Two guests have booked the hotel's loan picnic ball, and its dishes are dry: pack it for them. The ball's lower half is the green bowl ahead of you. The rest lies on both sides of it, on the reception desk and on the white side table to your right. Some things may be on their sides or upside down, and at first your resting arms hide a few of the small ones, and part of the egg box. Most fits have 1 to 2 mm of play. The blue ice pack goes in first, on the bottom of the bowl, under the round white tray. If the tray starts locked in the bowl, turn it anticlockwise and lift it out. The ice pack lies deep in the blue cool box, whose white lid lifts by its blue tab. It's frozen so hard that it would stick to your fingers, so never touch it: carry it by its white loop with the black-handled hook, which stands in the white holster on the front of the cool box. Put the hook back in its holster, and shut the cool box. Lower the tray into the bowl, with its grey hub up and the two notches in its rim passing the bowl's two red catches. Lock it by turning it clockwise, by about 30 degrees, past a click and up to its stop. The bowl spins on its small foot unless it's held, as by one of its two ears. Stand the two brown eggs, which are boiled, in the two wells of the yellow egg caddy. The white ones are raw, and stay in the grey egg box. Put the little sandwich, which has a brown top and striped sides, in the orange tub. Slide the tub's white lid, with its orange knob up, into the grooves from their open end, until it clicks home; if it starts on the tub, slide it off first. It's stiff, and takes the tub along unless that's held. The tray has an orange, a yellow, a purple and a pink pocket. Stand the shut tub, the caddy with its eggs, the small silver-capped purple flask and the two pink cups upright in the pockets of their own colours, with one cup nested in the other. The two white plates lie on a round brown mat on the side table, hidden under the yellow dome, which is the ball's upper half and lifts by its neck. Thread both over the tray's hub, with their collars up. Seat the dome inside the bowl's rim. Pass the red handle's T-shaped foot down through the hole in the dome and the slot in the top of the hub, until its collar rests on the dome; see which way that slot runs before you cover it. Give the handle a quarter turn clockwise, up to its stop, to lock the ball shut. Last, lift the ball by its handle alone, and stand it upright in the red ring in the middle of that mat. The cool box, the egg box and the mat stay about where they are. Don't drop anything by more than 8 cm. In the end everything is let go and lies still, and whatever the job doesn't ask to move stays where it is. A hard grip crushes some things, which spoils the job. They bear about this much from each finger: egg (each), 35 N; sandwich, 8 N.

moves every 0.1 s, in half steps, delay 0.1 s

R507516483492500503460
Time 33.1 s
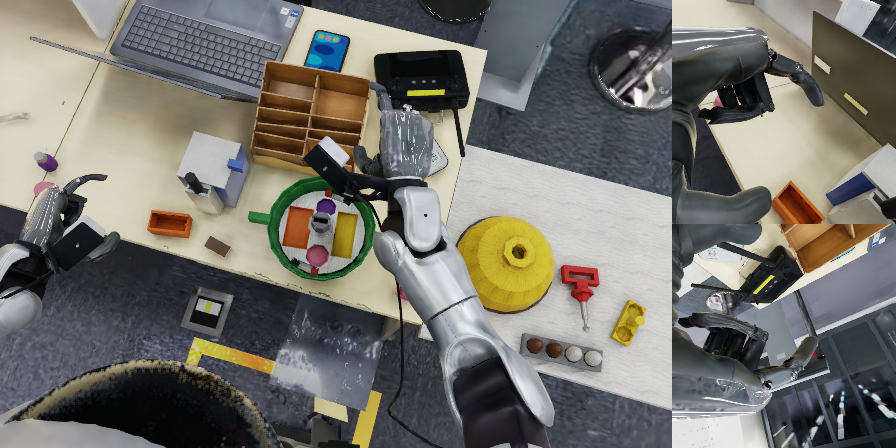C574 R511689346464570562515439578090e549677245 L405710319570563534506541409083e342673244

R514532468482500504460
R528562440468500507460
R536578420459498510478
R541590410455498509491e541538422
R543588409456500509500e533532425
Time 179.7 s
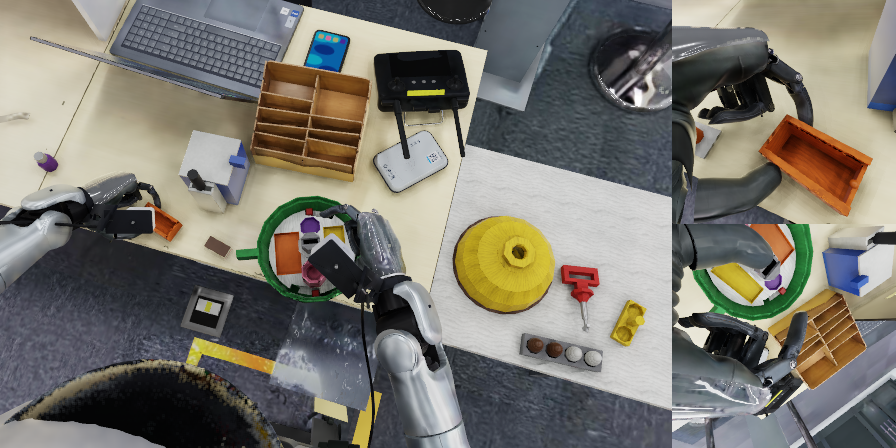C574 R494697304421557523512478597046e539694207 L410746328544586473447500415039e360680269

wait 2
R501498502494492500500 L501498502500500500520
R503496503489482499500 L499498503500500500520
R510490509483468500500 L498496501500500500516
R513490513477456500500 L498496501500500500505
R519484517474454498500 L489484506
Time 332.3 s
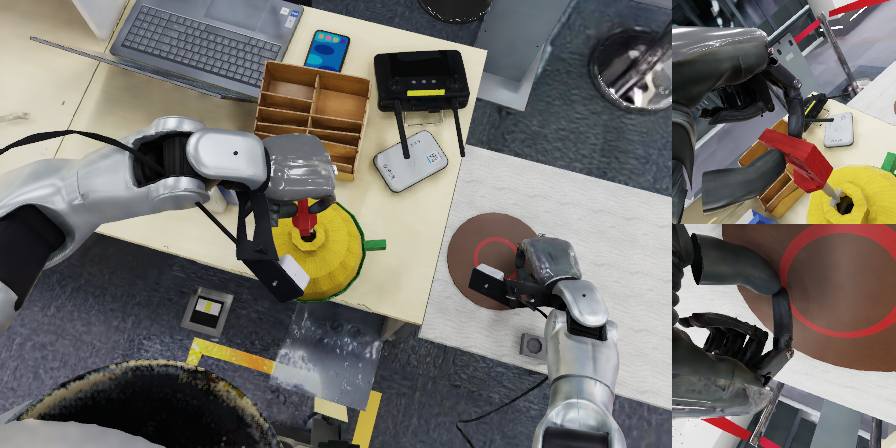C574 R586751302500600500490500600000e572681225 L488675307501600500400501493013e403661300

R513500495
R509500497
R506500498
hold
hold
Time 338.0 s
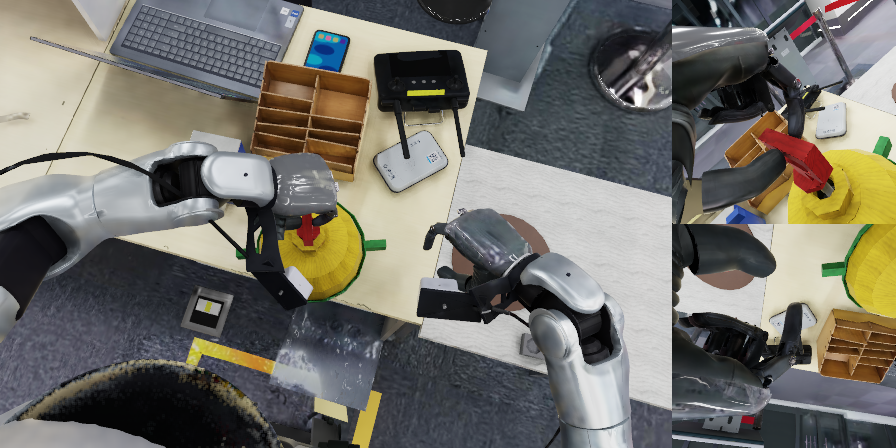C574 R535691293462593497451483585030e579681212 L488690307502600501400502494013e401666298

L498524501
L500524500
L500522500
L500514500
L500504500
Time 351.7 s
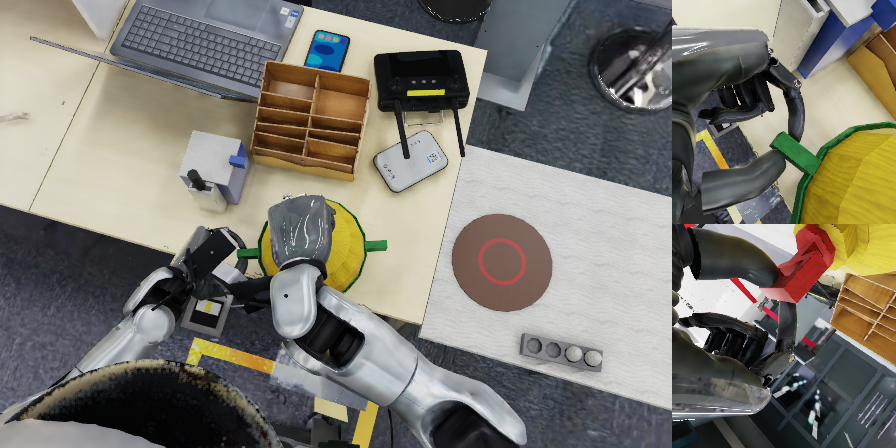C574 R489695307540585533462482591013e541684236 L458731306587550505506500400013e393699228

R500500500500500500526
R500498500500500500526
R499498498500500500518
R497496499500500500505
R491482493
R485468488
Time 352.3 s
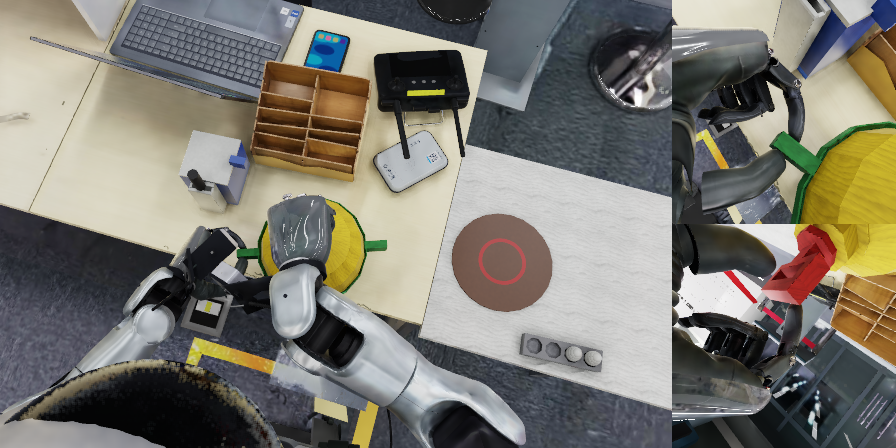C574 R488694306541585533462483591031e541685235 L458731306587550505506500400013e393699228

R486466490496496514500
R494468494494494525500
R506478498488490540500
R513486502486486551500
R523492505484486552500
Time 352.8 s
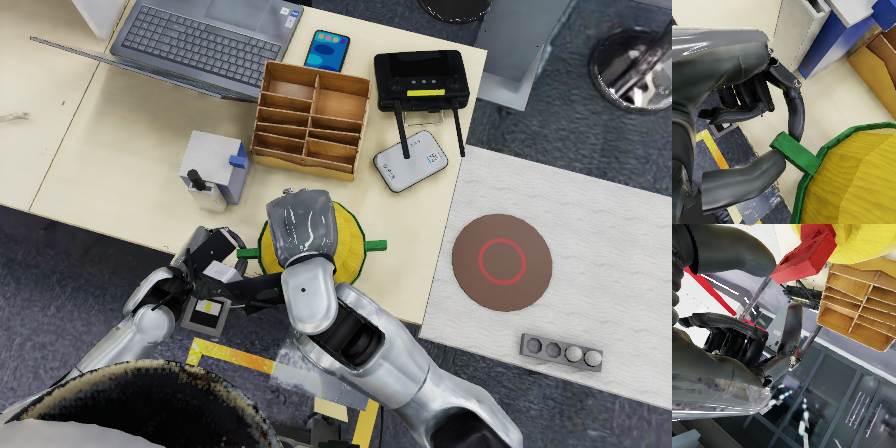C574 R487687305512595528460479589031e541686233 L458731306586550506506500400013e393699228

R525494504482486553500e515516465
R525498504483488555500e510516467
R520502502481486555500
R521510505482486553500
R522510507483488555500
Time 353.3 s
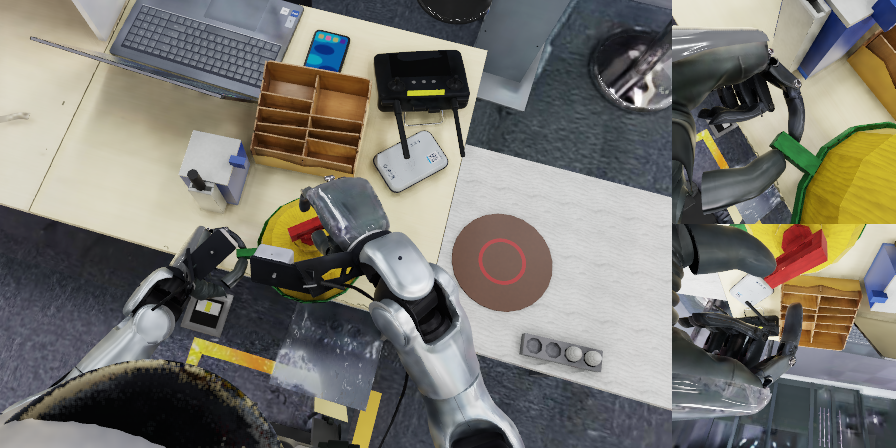C574 R491685306461591511460472587031e546689227 L458731306586550506506500400013e393699228

R520516504480486553500
R520516504482486553500
R516512505487490541500
R512510504488494527500
R505504502494496515500
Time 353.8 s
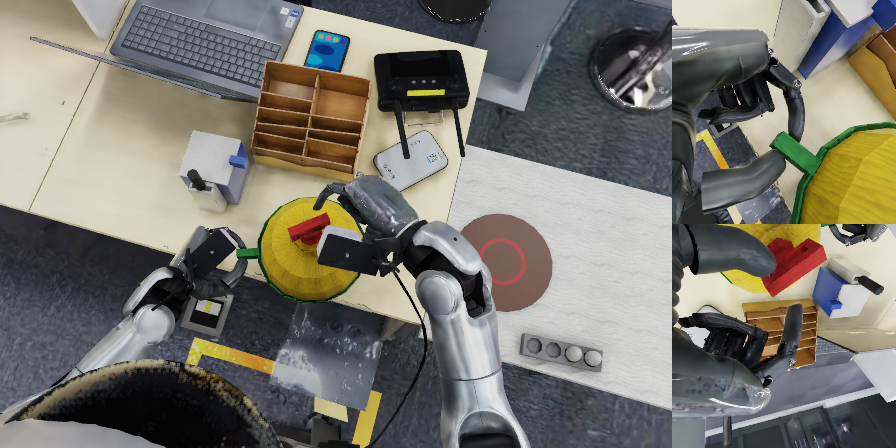C574 R495688307427568493463469587031e547689225 L458731306586550506506500400013e393699228

hold
hold
hold
hold
hold
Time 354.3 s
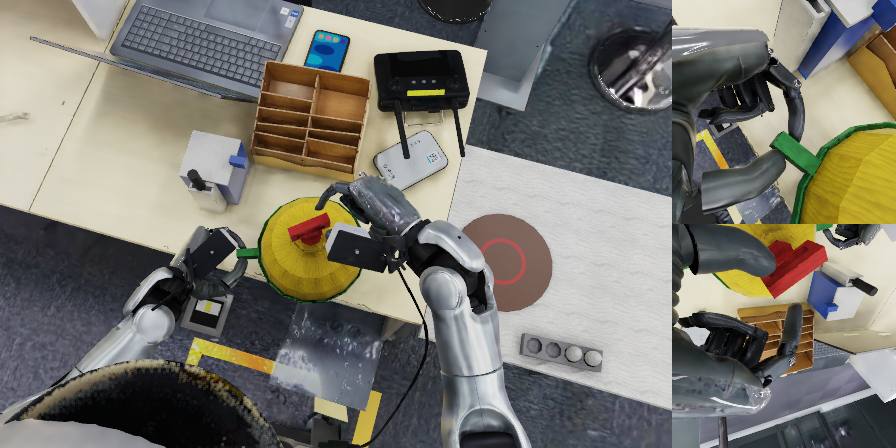C574 R496688307426567493463469587031e547689225 L458731306586550506506500400013e393699228

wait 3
R492512503
R482524504
R473530503
R472528499
R475524496
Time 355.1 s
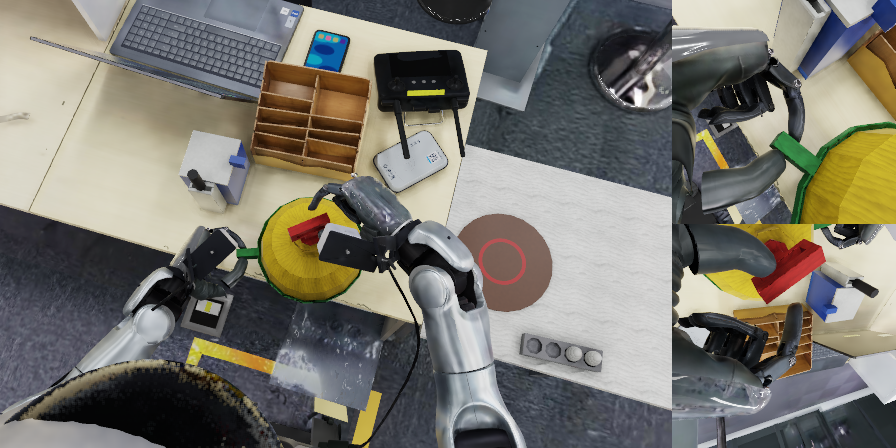C574 R492692308426567493463468587031e545689226 L458731306586550506506500400013e393699228

R477522495
R486514496
R495506498e507498502
Re511498502
R502504499
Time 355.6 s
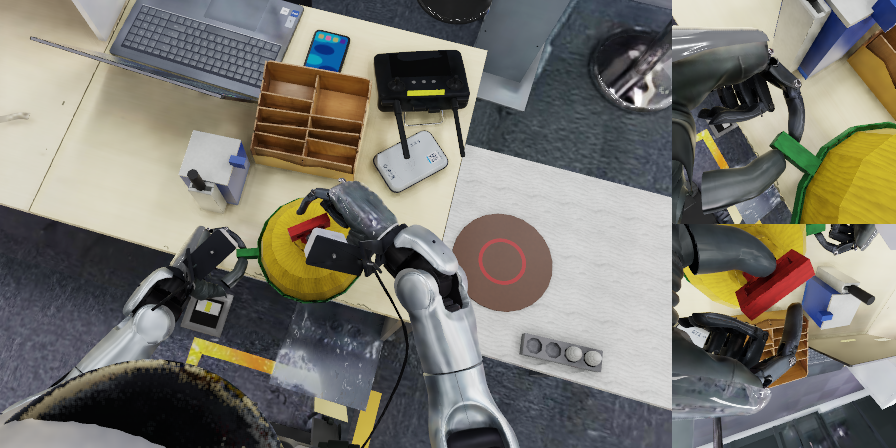C574 R489695308425566493463468587031e544690225 L458731306586550506506500400013e393699228

hold
hold
hold
R500500500500500500467
R500500500500500500467
R500500500500500500490
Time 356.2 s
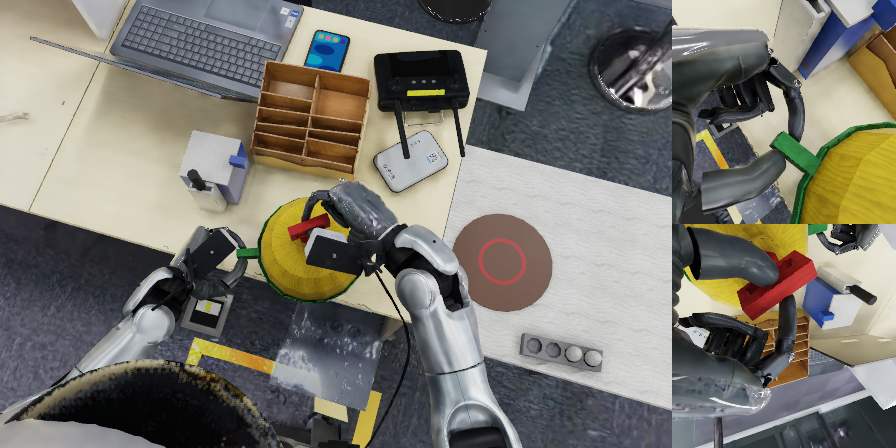C574 R489695308426566493463468587014e544690225 L458731306586550506506500400013e393699228

R500500500500500500490
R500500500500500500490
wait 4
R500500500500510500490
R500500500500522500490
R499502498500526500490
R501502497500526500490
R499502498500526500490
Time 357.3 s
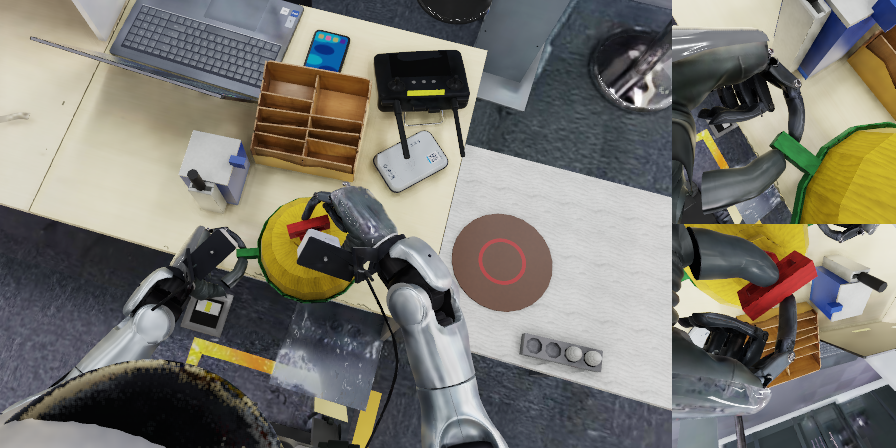C574 R489695308426567505477468592014e541692220 L458731306586550506506500400013e393699228

R500502500500528500490e488508470
R500500500501528502490e491506474
R501502497500526500490
R501502497500526500490
R500500500500526500490
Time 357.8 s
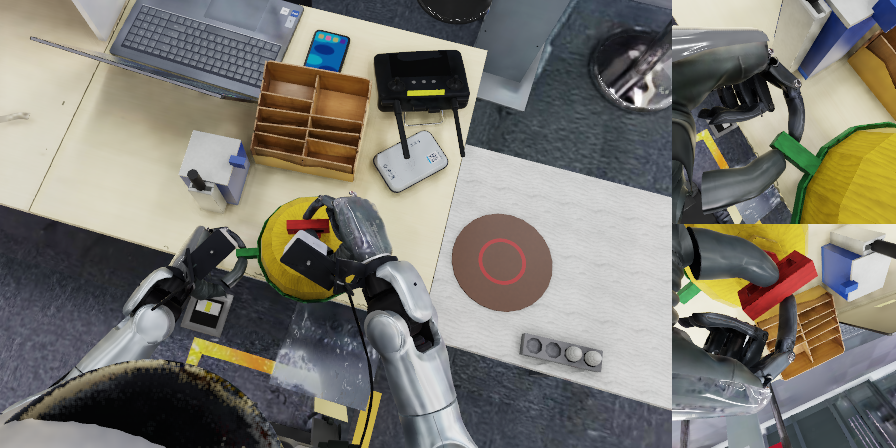C574 R488695308429567523500468595014e536693213 L458731306586550506507500400013e393699228

R499502498498528501490e485502482
R499502498499528503490e488502485
R501502497500514500490
hold
hold
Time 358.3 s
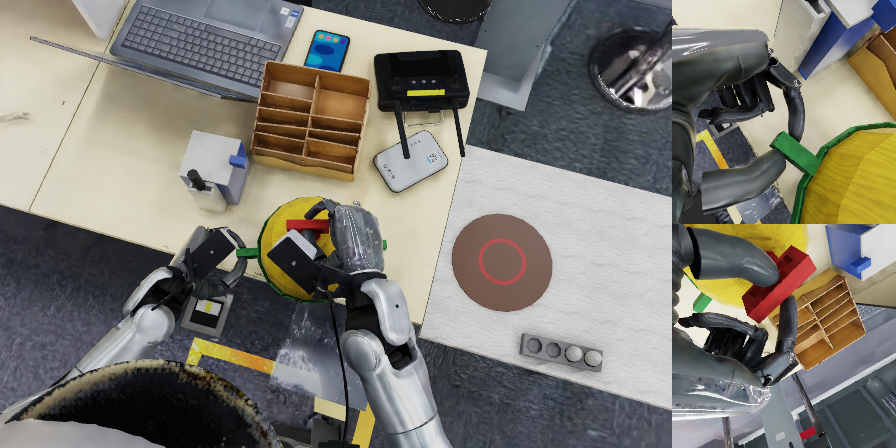C574 R488695308434567534516468593014e533694210 L458731306586550506507500400013e393699229

hold
L500500500500500500524
L498498501500500500524
L498498501500500500516
L496498499
L476488498
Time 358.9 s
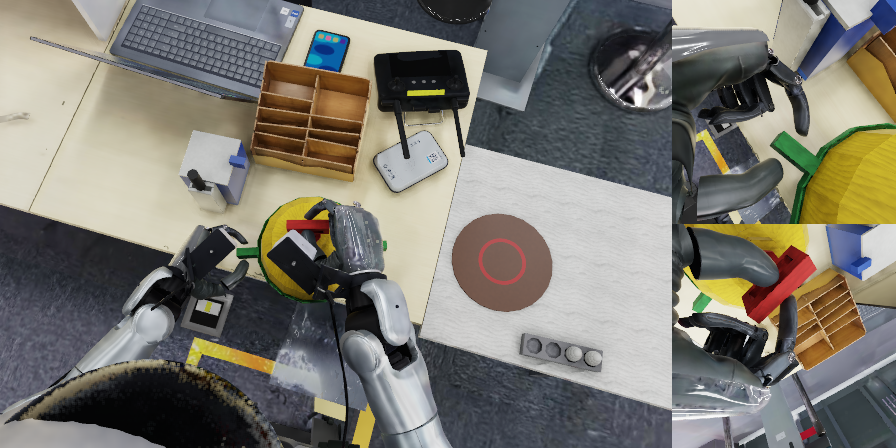C574 R488695307434567534516468593014e533694210 L458731306587550506506500400029e391698228

L456478496
L446474496
L446476496
L467488497
L488498496
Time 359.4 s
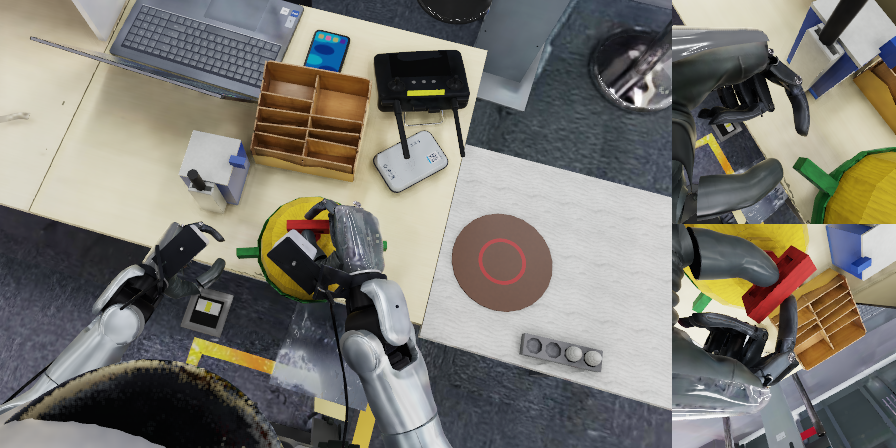C574 R488695307434567534516468593014e533694210 L447725306587550506507500400029e385697226

hold
hold
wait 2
R500486500
R500474500
R505464502
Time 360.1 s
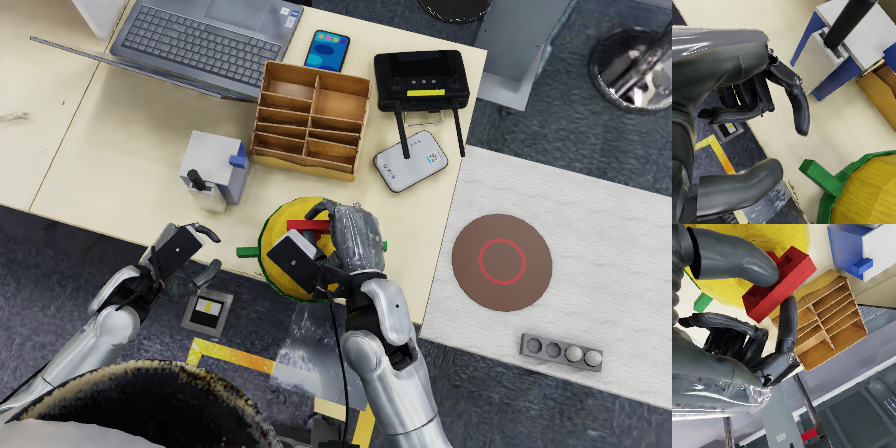C574 R489695307435568533515470594014e534694209 L447725305586550506507500400029e384697225

R511460502
R527464504506500504490
R537474502506500504490
R564482501507500502490e550502498
R582482499506500500490e563500491
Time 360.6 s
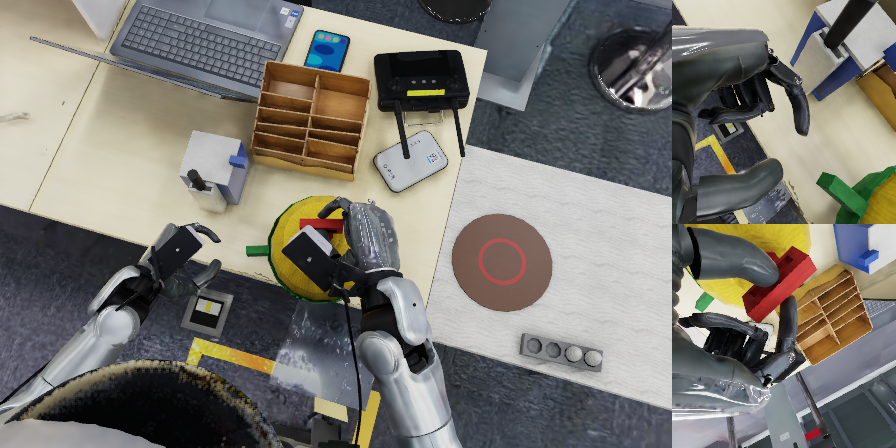C574 R497692306433567532516471594014e539694208 L447725305586550506507500400029e384697225

R597484498
R597484498
R594486497
R594486497
R594486497
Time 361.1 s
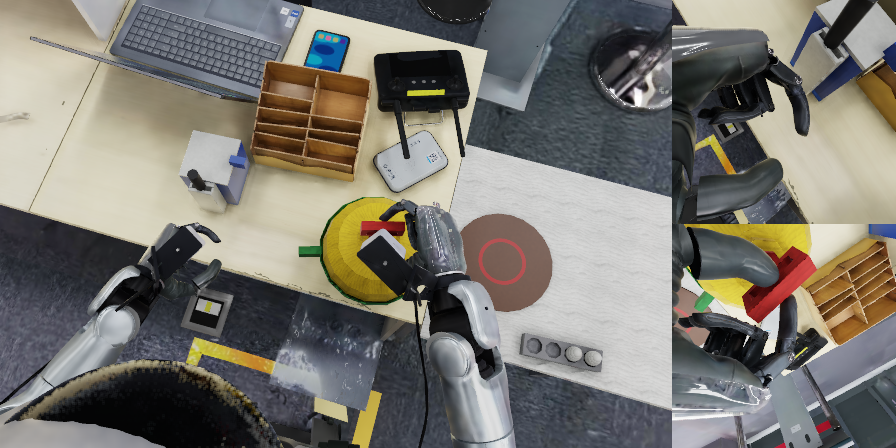C574 R521692305434568532516470594014e554693205 L447725305586550506507500400029e384697225

R594486497
R594488497
R596488496
R597488498
R597486498
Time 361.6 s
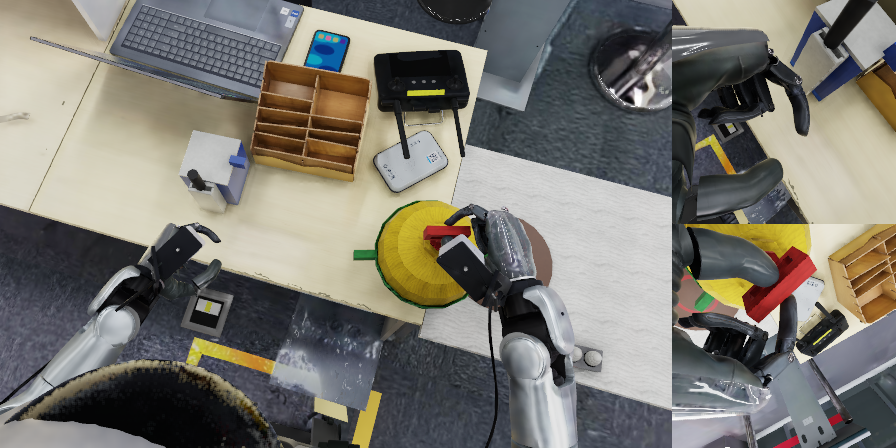C574 R545692303434568532516470594014e567689202 L447725305586550506507500400029e384697225

R595486499
R597486500
R596484501
R597484500
R578484500
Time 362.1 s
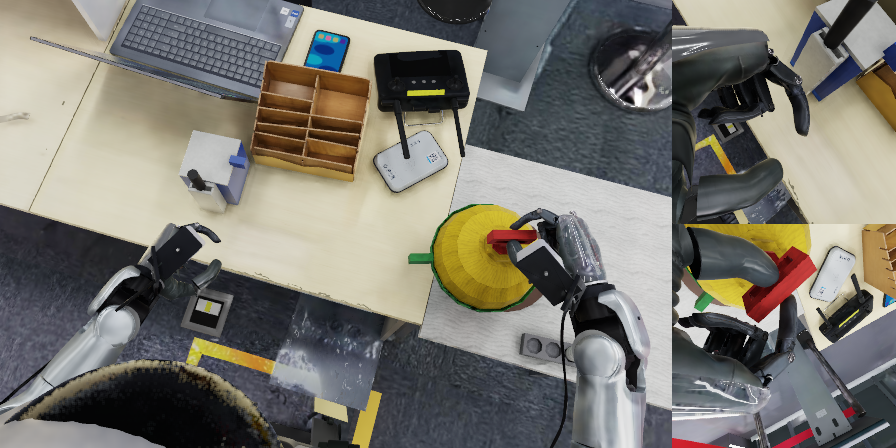C574 R569693302434568532516470594014e577683201 L447725305586550506507500400029e384697225

R560482503
R529482505
R511482507
R500482506e510492503
R498482505
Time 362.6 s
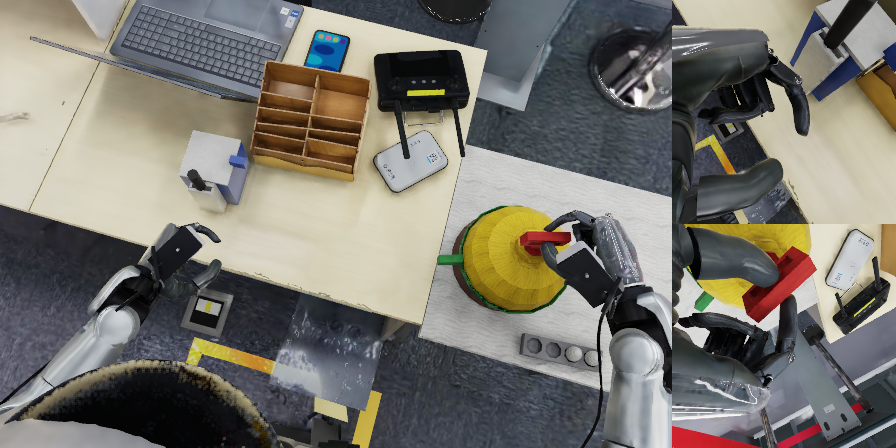C574 R577693301434568532516471594014e582680201 L447725305586550506507500400029e384697225

R499484504
R499484504
R499486504
R499490503
R499494503
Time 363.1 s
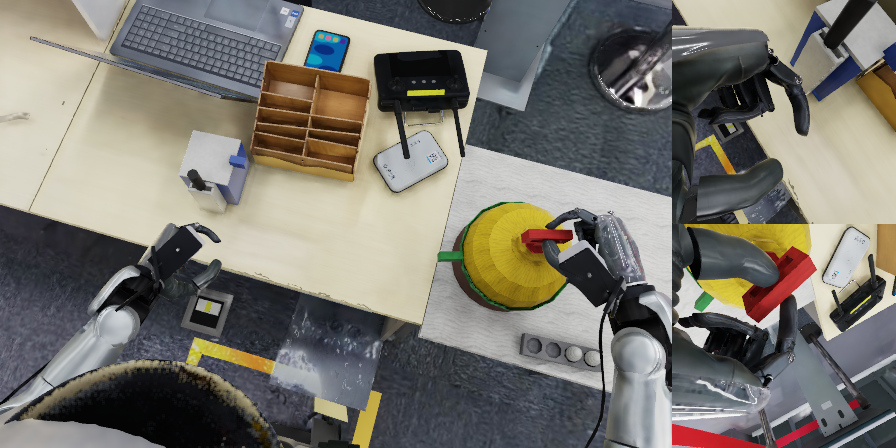C574 R577691302434567534516469594014e583680202 L447725305586550506507500400029e384697225

hold
hold
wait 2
R500506500
R502508499
R502512499
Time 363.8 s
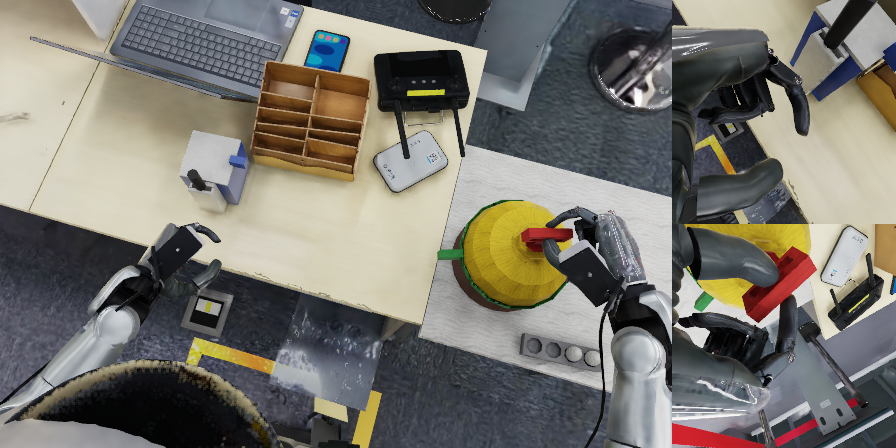C574 R577691302434567534516468593014e583680202 L447725305586550506507500400029e384697225

R503512501
R501512502
R501510502
R501510502
R503510501
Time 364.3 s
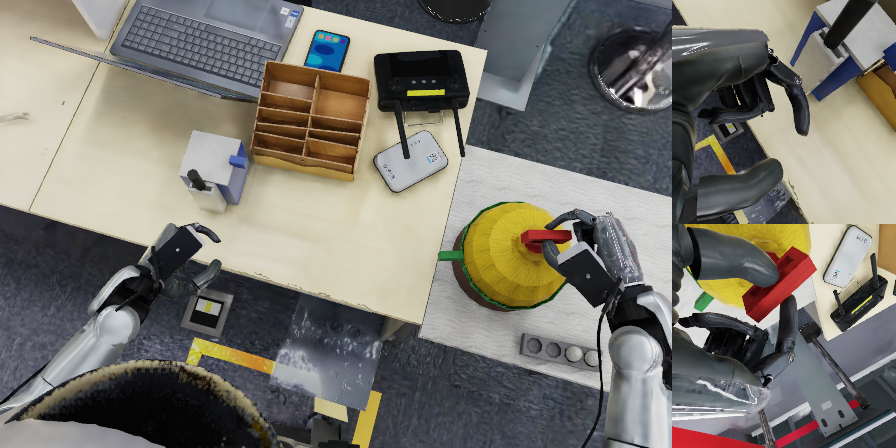C574 R578693302434567534516468593014e582680202 L447725305586550506507500400029e384697225

R500510500
R499508498
R499508498
R499508498
R499506498
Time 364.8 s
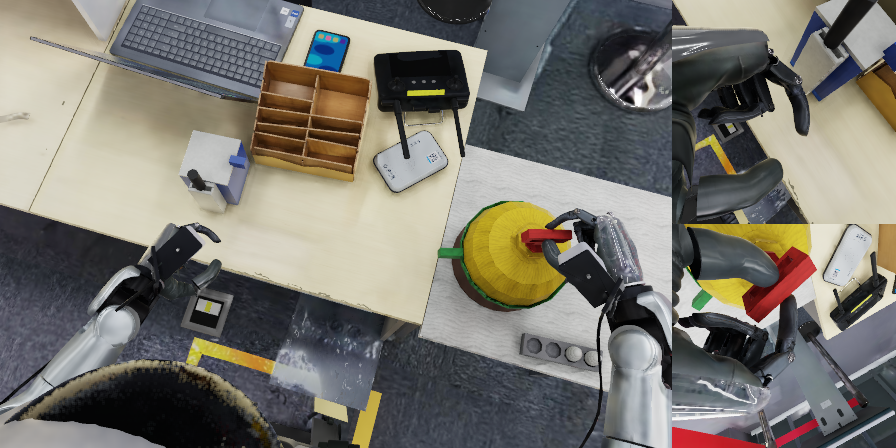C574 R578694302434567535516467593014e582680202 L447725305586550506507500400029e384697225

R499506498
R499506498
R499506498
R499506498
R499504498
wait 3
R499504496498500501528
R498504494498500501529
R499502496500500500520
R500496500502500499505
R501494502
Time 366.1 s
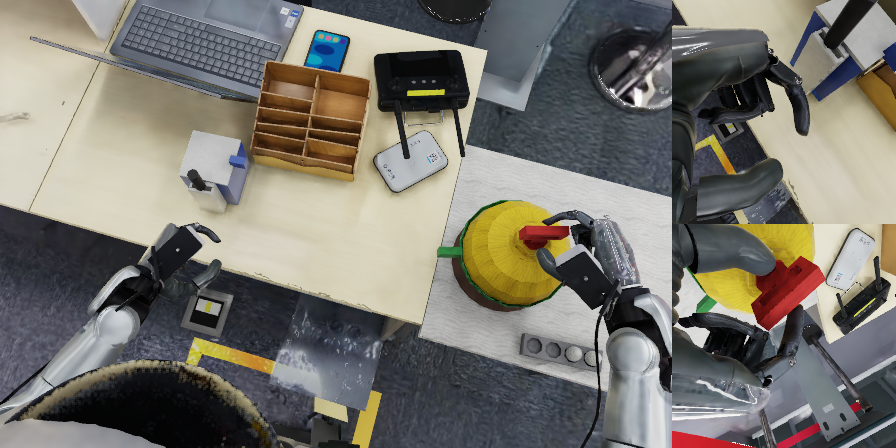C574 R577695302434567533516469594034e583680201 L447725305586550506507500400029e384697225

R501496502
R516480492
R531464485
R552440472
R562420459
R553430465
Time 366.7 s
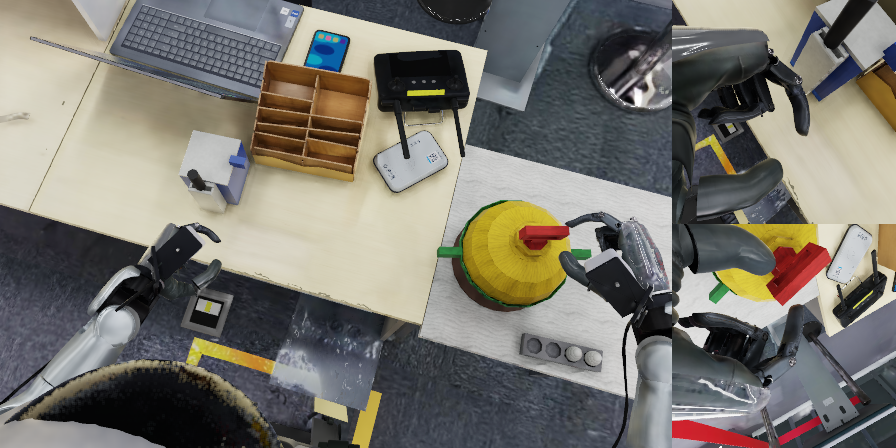C574 R584686297433566534516468593034e586677199 L447725305586550506507500400030e384697225

R537450472
R516476486
R507492495
hold
hold
